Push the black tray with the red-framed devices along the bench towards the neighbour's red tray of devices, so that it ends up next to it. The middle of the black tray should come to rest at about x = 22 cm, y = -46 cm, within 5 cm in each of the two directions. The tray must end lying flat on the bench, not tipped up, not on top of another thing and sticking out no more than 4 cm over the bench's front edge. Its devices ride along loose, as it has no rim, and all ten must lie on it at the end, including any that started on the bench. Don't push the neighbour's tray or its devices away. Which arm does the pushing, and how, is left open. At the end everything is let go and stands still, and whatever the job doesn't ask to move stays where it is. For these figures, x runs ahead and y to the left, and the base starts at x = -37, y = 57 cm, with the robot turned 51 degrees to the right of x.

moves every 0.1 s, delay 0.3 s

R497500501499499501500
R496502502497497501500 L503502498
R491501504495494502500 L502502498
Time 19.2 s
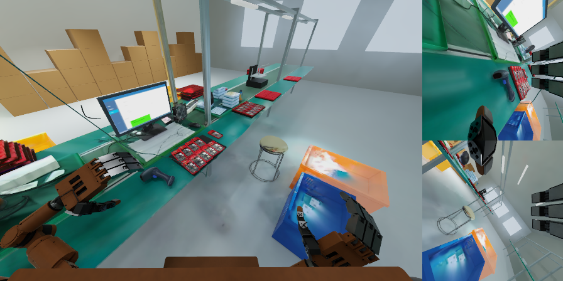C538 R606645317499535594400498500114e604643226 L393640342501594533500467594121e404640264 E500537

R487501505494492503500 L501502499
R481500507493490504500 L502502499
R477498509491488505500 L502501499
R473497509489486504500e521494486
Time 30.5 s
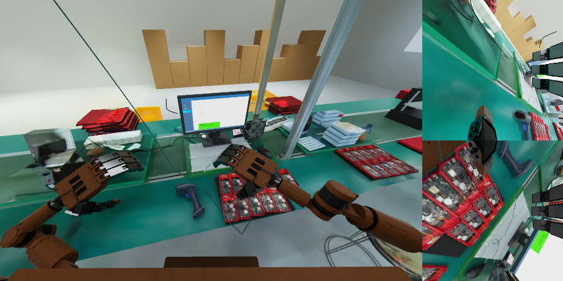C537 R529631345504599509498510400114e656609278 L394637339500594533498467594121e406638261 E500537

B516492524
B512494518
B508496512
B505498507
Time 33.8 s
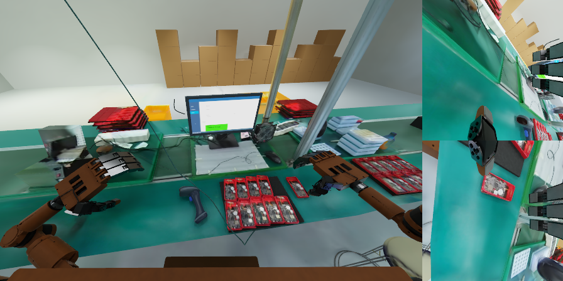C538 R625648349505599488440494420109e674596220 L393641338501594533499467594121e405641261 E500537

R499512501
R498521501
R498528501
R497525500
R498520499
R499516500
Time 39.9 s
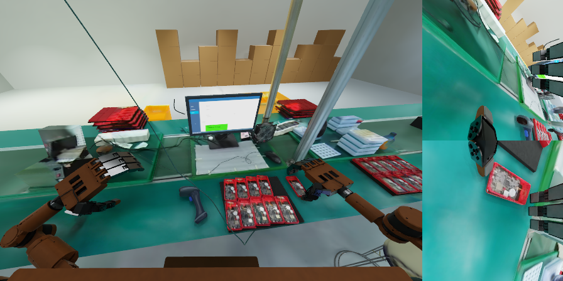C538 R623664351505599486442491419085e666609221 L393641338501594533499467594121e405641261 E500537

hold
hold
hold
hold
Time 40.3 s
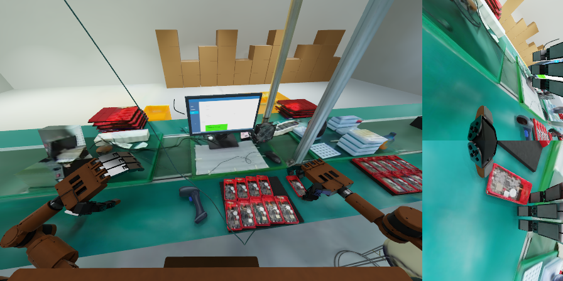C538 R623664352505599486442491419085e666609221 L393641338501594533499467594121e405641261 E500537

R500498500
R500495500
R500490500
R501485500
R501481500
R501478501
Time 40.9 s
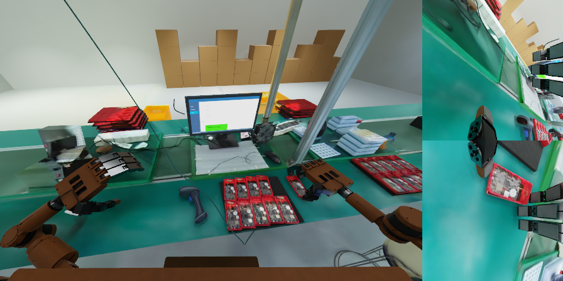C538 R624664351506599485441491419085e668606222 L393641338501594533499467594121e405641261 E500537

R500481501
R500485501
R500491500
R501494500
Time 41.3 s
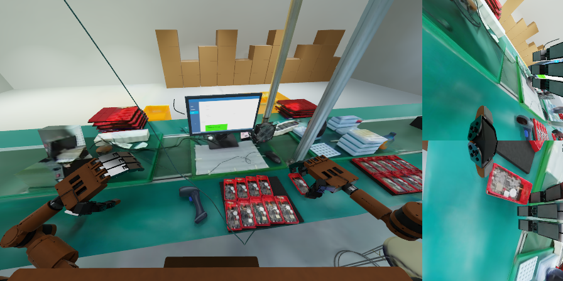C538 R624656351506599485441491419085e673599224 L393641338501594533499467594121e405641261 E500537

R500498500
hold
hold
hold
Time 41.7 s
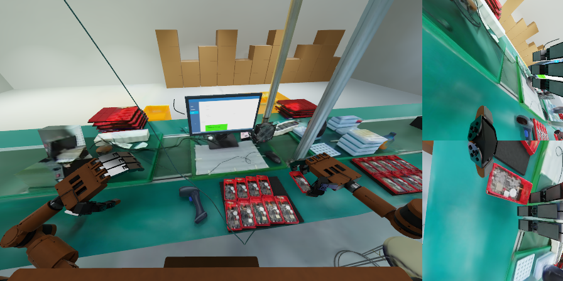C538 R624653351506599485441491419085e675595225 L393641338501594533499467594121e405641261 E500537

hold
R494500501500501500500
R489501502500503500500
R478501503499506501500
R469501504498508501500
R460501505498509501500
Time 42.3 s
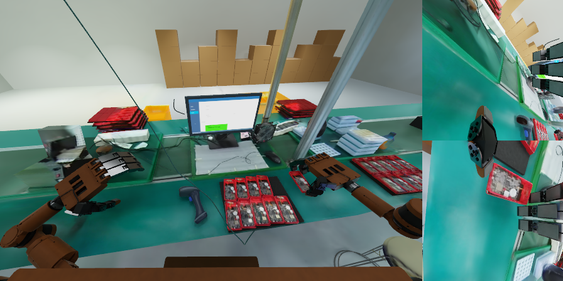C538 R622653351506599485440492421085e675597227 L393641338501594533499467594121e405641261 E500537

R454501505498510501500
R461504504498508502500
R469505503498505502500
R479510501497503501500
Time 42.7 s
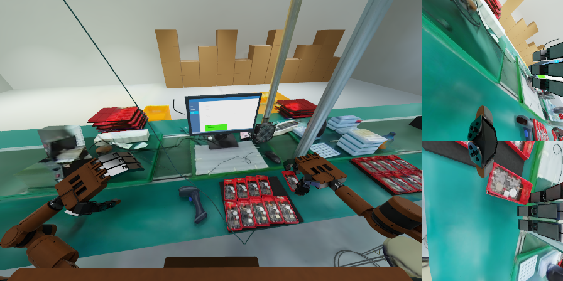C538 R608654353505598482429491430085e671604236 L393641338501594533499467594121e405641261 E500537

R484513500496501501500
R487510499e487514503
R488505499e488514500
R488502499
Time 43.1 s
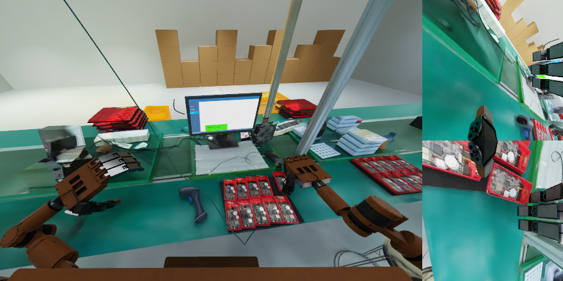C538 R597658353502597478427486433085e664614243 L393641338501594533499467594121e405641261 E500537

R490501499
R495500500
hold
hold
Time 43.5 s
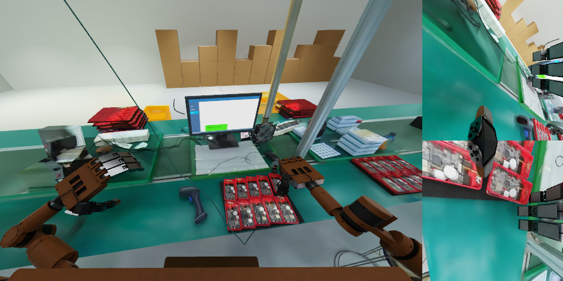C538 R593659353502597477427485433085e661618244 L393641338501594533499467594121e405641261 E500537

hold
R500500500500500500533
R500500500500500500533
R500497500500500500510
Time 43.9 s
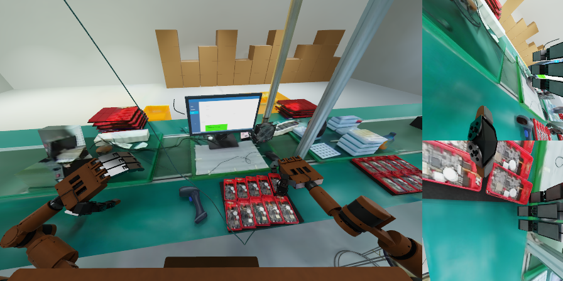C538 R592659353501597477427485433085e660619244 L393641338501594533499467594121e405641261 E500537

R500496500
R499493500500504500500
R497490499500509500500e481518503
R492487498500512500500e469527506
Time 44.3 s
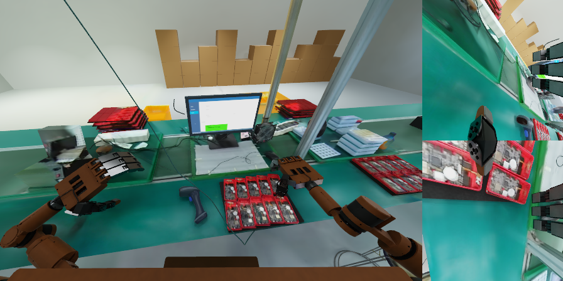C538 R593659353502597476426485435114e658621245 L393641338501594533499467594121e405641261 E500537

R487486497500514501500
R465489498503497501500
R445493500506479501500
R433495499507470501500
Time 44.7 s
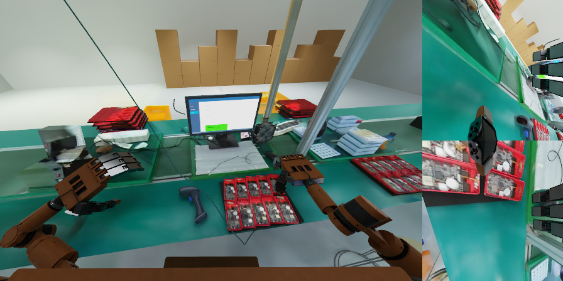C538 R591654353498597477417486447114e653625247 L393641338501594533499467594121e405641261 E500537

R430495498507469501500
R428496497507469501500
R427495496507468501500
R427495495507468501500
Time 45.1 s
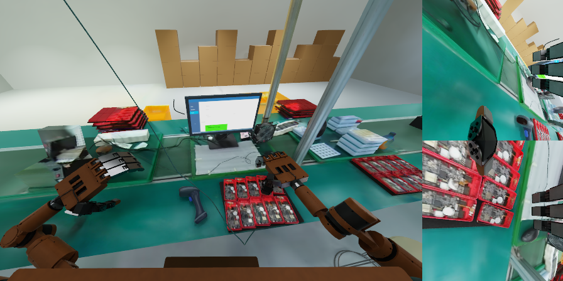C538 R564651352504599487443491419114e650626252 L393641338501594533499467594121e405641261 E500537

R427495494507469501500
R436499494505477501500
R445502495504485501500
R453508497502493500500
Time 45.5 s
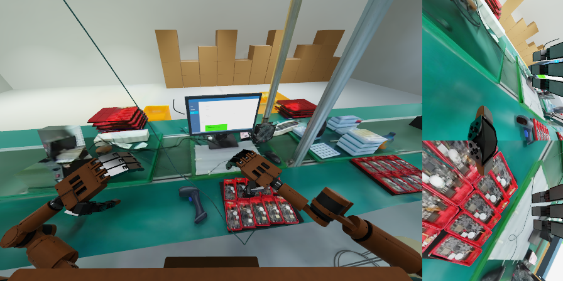C538 R533650349506600499485500401114e648623265 L393641338501594533499467594121e405641261 E500537

R456512497
R467509498
R477507498
R489504499
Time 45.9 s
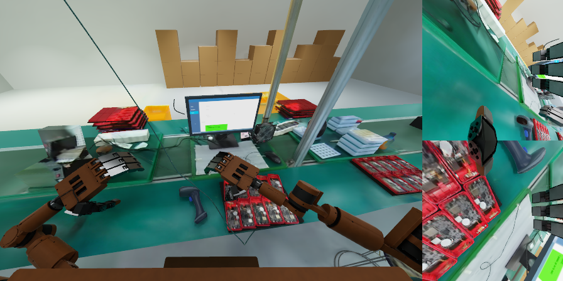C538 R513652348506600504499504400114e639624276 L393641338501594533499467594121e405641261 E500537

R498501500
hold
hold
R500505498
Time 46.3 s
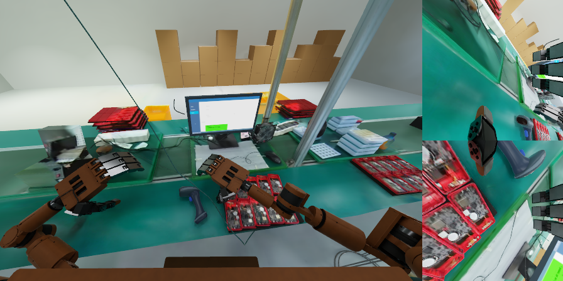C538 R507655347506600503499503400114e632628276 L393641338501594533499467594121e405641261 E500537

R501511496
R501514497
R501515499
R500510500
R500506500
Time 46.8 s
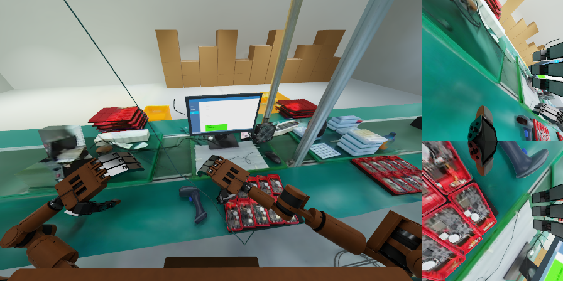C538 R508658346506600503499503400114e631629274 L393641338501594533499467594121e405641261 E500537

R500502500
hold
hold
hold
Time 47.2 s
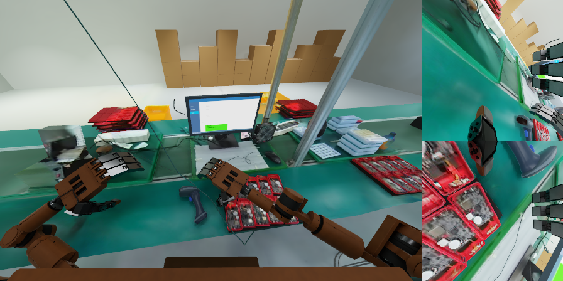C538 R508661346506600503499503400114e630631272 L393641338501594533499467594121e405641261 E500537

R500501499
R500502500
R500502500
R500502500
R500503500
R500503500
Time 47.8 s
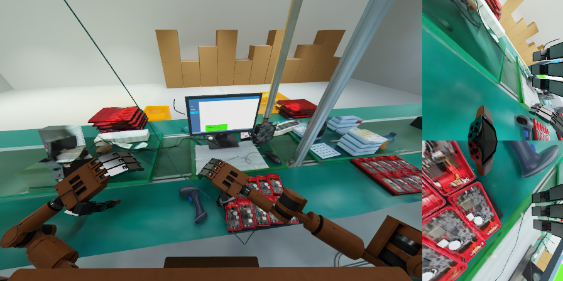C538 R508661346506600503499503400114e630631272 L393641338501594533499467594121e405641261 E500537

R500502500
R500502500
R500503499
R500503499
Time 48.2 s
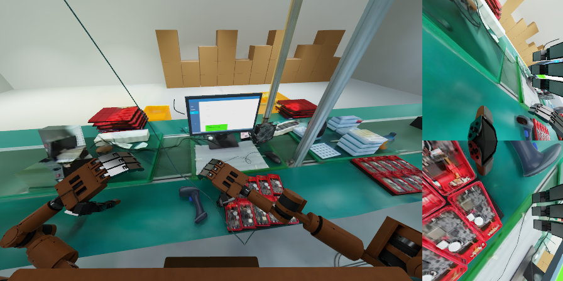C538 R508663346506600503499503400114e630632271 L393641338501594533499467594121e405641261 E500537

R500502500
R500503500
R500503500
R500500500
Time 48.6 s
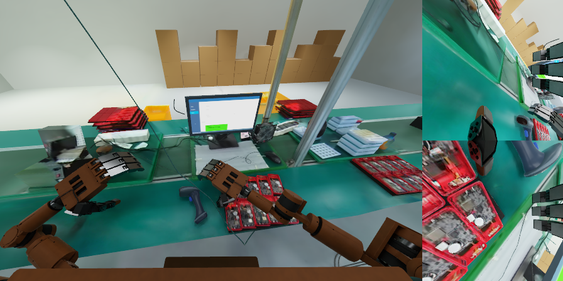C538 R508663346505600503499504400114e629632270 L393641338501594533499467594121e405641261 E500537

R500500500
R500500500
hold
R505500500
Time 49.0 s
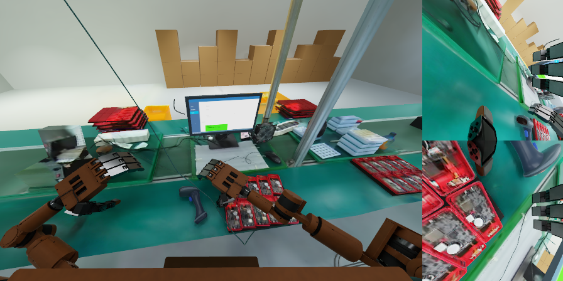C538 R507663346505600503499503400114e629632270 L393641338501594533499467594121e405641261 E500537

R509500501
R512500502
R514499502
R515500502
R515500502
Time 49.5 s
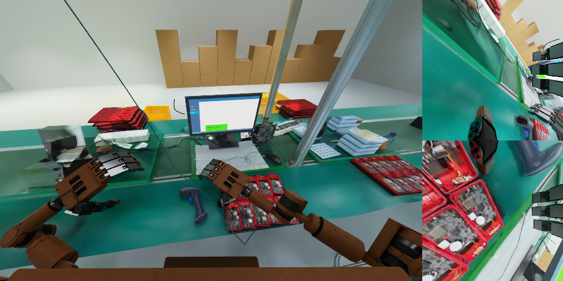C538 R510663346505600504499504400114e631632270 L393641338501594533499467594121e405641261 E500537

R516500502
R518501502
R518501502
R518501503
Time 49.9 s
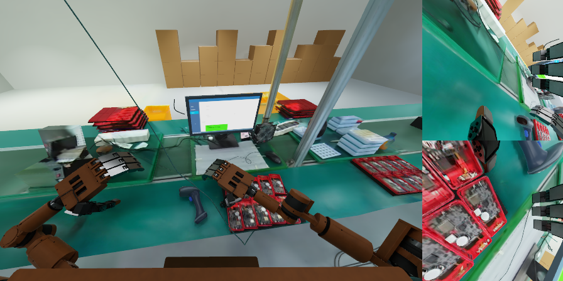C538 R515663346504600502500502400114e636630268 L393641338501594533499467594121e405641261 E500537

R518501504
R517501503
R518501503
R518501503
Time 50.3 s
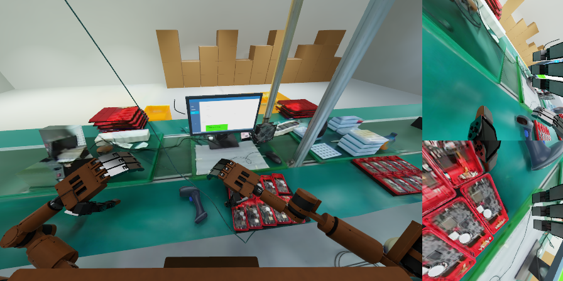C538 R522663346503600502500502400114e641628267 L393641338501594533499467594121e405641261 E500537

R518501503
R518501503
R516501503
R514501503
